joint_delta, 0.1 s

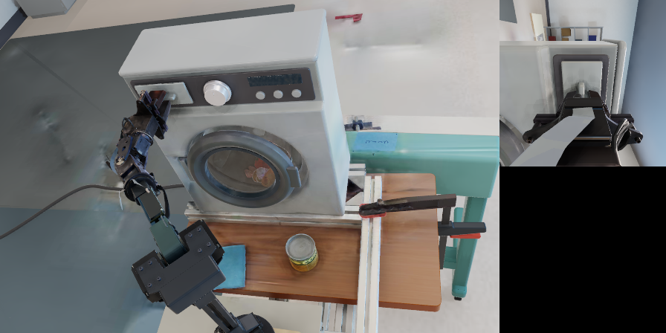R joints 45 -8 21 -103 45 18, 345 187 427, 100 1 0, 0 0 100, 13. Camera -196 -256 923, 58 34 -74, 23 -94 -26

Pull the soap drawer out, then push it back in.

R506497507499506502487
